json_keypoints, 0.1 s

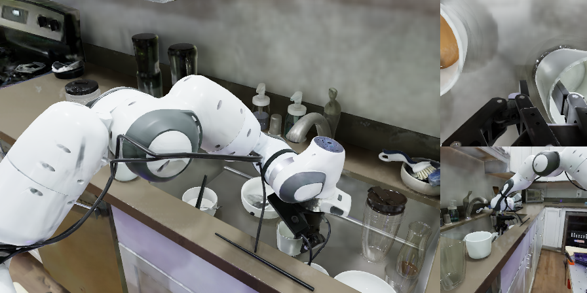R 654 -235 -137, 1 8 -100, 49 87 7, 32. Camera -41 -471 623, 68 50 -53, 60 -80 0
{"arm": {"points": [653.0, -244.3, -17.8, 641.1, -257.6, -139.3, 666.9, -212.2, -135.5]}}

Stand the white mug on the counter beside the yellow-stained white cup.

{"arm": {"points": [654.4, -242.7, -19.8, 651.7, -240.1, -140.1, 661.5, -222.6, -138.3]}}
